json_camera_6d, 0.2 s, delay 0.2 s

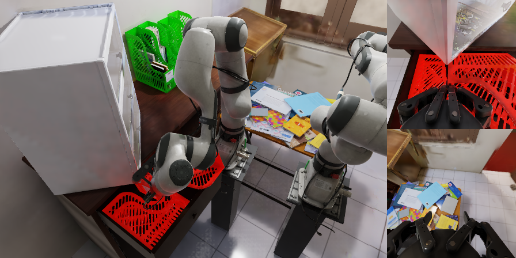R 775 -229 1126, 24 33 91, 88 33 -35, 89. L -159 240 1000, -36 35 86, 60 -62 50, 4. Camera 1047, -4 -71 -70
{"right": {"position": [0.775, -0.229, 1.126], "rotation": [0.414, -0.885, 0.214, 0.879, 0.327, -0.348], "gripper": 0.089}, "left": {"position": [-0.159, 0.240, 1.000], "rotation": [-0.714, -0.700, -0.018, 0.599, -0.624, 0.502], "gripper": 0.004}}

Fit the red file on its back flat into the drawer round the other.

{"right": {"position": [0.775, -0.229, 1.126], "rotation": [0.414, -0.885, 0.214, 0.879, 0.327, -0.348], "gripper": 0.089}, "left": {"position": [-0.195, 0.241, 1.038], "rotation": [-0.663, -0.744, -0.082, 0.608, -0.599, 0.522], "gripper": 0.000}}
